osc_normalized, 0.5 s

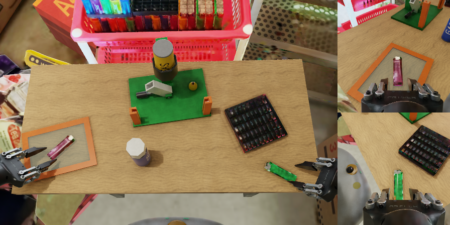R 259 -301 565, 26 44 -86, 86 -50 0, 43. L 320 323 544, 49 -51 -70, -72 -69 0, 43. Camera 136 -29 1364, 34 4 -94, -1 -100 -4

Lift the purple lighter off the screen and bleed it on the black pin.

[0.000, 0.000, 0.000, 0.000, 0.000, 0.000, 0.14, 0.036, -0.033, -0.051, 0.000, 0.000, 0.000, 0.16]
